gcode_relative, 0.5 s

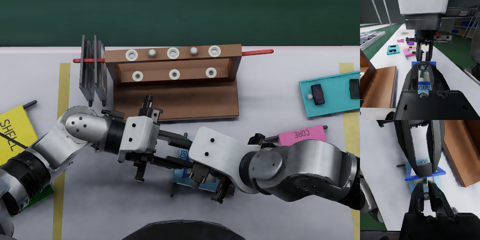R 198 -38 37, 18 47 -86, 92 -39 -1, 9. L 205 -10 68, -22 -96 -17, -98 22 1, 18. Camera 87 5 847, 22 1 -98, 0 -100 -1

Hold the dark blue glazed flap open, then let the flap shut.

T1 G91 G1 X0.2 Y-1.0 Z-10.9 A-0.1 B-0.1 C-0.1 S3.8
T2 G91 G1 X0.0 Y0.0 Z0.0 A0.0 B0.0 C0.0 S13.8
